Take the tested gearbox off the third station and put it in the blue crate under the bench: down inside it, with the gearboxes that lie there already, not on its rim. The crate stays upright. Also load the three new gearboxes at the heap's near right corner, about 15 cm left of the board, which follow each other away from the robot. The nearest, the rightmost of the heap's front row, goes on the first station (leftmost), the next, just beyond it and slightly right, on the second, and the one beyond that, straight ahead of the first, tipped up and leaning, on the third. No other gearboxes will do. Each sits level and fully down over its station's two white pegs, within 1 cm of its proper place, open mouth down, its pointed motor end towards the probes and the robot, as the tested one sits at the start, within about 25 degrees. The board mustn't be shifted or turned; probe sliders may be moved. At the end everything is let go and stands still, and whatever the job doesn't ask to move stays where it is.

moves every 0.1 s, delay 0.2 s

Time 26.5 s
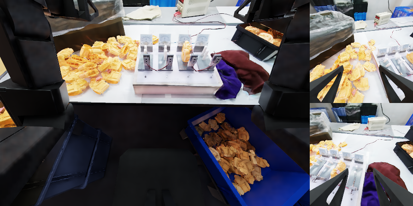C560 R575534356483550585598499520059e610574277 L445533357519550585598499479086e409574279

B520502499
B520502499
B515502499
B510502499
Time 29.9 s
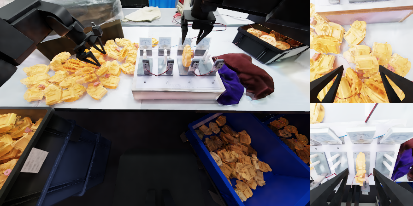C560 R537559357499600508600501499059e591503303 L435578357542591501496504400086e395526292

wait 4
R499507498 L503506496497500501500
R499513497500498500500 L506511491495500502500
R498512495 L501510492496501503500
R499515494e499496500 L501509492497502502500
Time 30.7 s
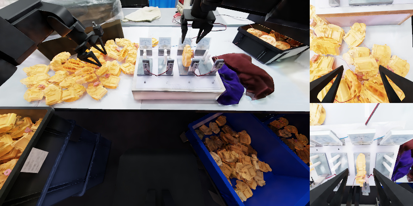C560 R536559358499599510600501499059e591503303 L437579356543590499497501400086e396526292

R499517494e498493500 L503508494497501502500
R504514495499498497500 L504510493497501502500
R499505495 L503506495498502502500
R499506495 L505505496e503495503
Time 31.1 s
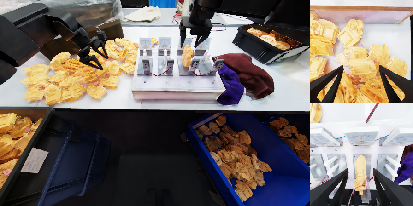C560 R537564358499600510600501499059e590503303 L437583354541591495497495400086e396525293

R499509495e498494500 L505507498499501501500e503495503
R498511495e497494500 L503507497
R501508496 L506507497498502501500
R498508496 L506509497
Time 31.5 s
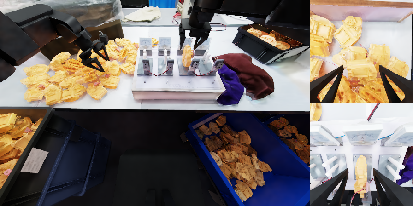C560 R536566357498600509600502500059e590502303 L438585353539592493497494400086e397523294

R499508496 L504508498
R499507495 L500505498
R499506495e498497500 L497504498
R499506495e499498500 L497504498
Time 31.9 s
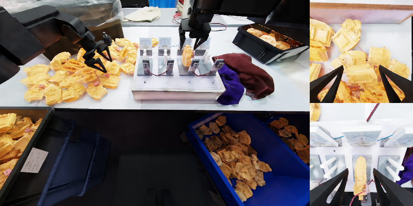C560 R536567358499599510600501500059e589501303 L441586353539592491494493400086e399524295

R500504496 L497503498
R498501497 L497503498
R497501497 L497503498
R498501498 L499503498
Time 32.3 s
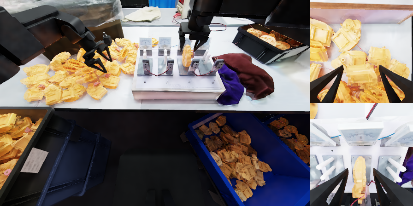C560 R537568357500600510600500500059e589501304 L441586353539592491494493400086e399524295

R498501498 L499503498
L499503498
L499503499
L499502499
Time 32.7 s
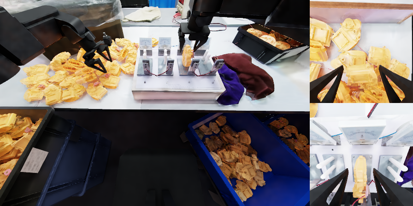C560 R536568357499600509600501501059e589501304 L440586353538592491494492400086e399524295

hold
hold
hold
R500500500500500500460 L499499501500499500460
R500500500500500500460 L500499501500499500460
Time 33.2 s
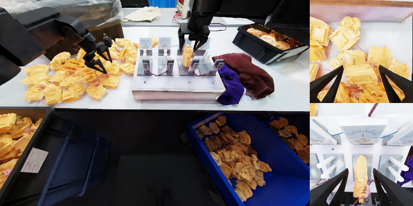C560 R536569356499600509600501501059e589501304 L440587353538592490494492400086e399524295

R501500500500500500464 L500499500500500500475
R500500500500500500483 L500499500500500500482
R500500500500500500483 L499499501500500500482
R500500500500500500483 L500499501500500500482
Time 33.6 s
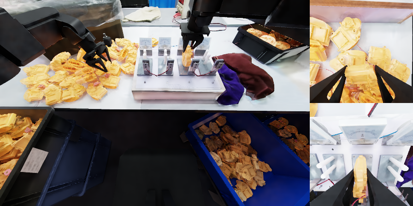C560 R536568356499600509600501501026e589501304 L440587353539592491495492400066e399524295

hold
hold
R500497500 L502498499
R500494500 L504494500
R500487501 L504489500
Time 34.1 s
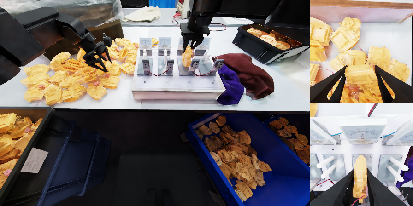C560 R536568356499600509600501501026e589500303 L440587353539592490495492400066e399524295

R500483501 L506483501
R500481501 L506479501
R501483500 L506480501
R501483500e497480495 L506481500
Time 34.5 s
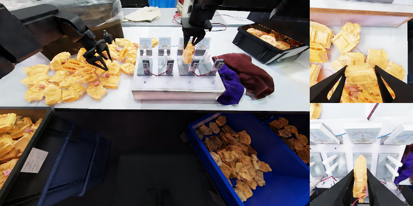C560 R536564356499600509600501501026e589497303 L443583352540591490496491401066e399520296

R501483500e497479495 L506481500
R501480502 L506481501
R500482502 L506481501
R502489501 L505485500e504481501
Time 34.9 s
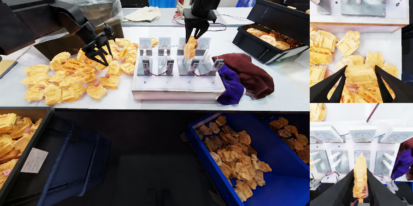C560 R536557356499600509600501501026e588491301 L445577352539591490496491401066e400514296

R503491502 L505488500e503484501
R503496502 L501493500
R503498502 L503496500
R503500502 L503497500
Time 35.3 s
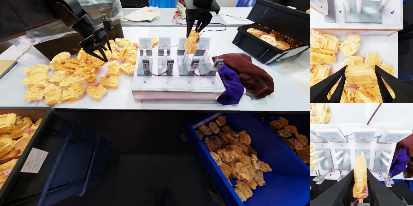C560 R535552356499600509600501502026e588488300 L447572353539592490496491400066e401509296

R503500502 L503497500
R503500502 L503497500
R503500502 L503497500
R502500502 L502497501
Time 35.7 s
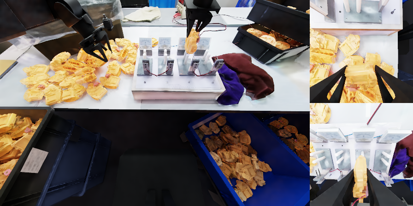C560 R536552356499600509600501502026e588488300 L447572352539592490496491400066e401508296

R501500501 L501498501
hold
hold
hold
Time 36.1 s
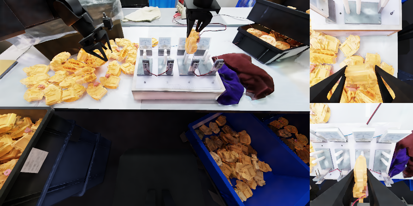C560 R536552356499600509600501502026e588487300 L447571352539592490495492400066e401507296

R504486499 L501486499502501499490
R507473496 L503472497503501498490
R528467483505502501490 L510471489513503494490
R547472468506503501490 L513482481521505491490
R562482455504503501490e566487452 L524488466521509483490
R558484453505502501490 L526496466521510487490
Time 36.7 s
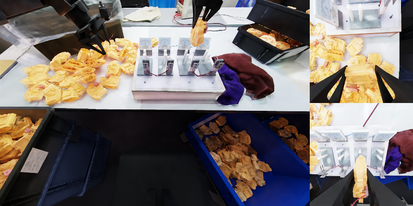C560 R541542352500599512600500500026e593481294 L448562352541591503494506400066e395505291

R552490449504500499490 L528492466521510487490
R551497446502500499490 L525489468522509487490
R546511441498501499490 L522491467522509488490
R540520438495501499490 L522492466522509488490
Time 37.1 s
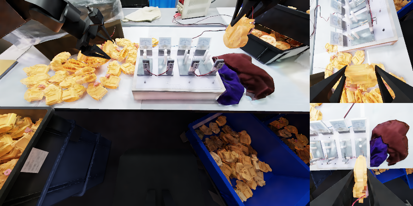C560 R564535335500598519600501495026e615478275 L457558343558577526488539409066e380518276

R528534436490499498490 L523491465520513490490
R519542437488499498490e522515471 L521491464519516493490
R510548439486498498490 L519490469516519496490
R506550439484499499490 L515492469513522500490
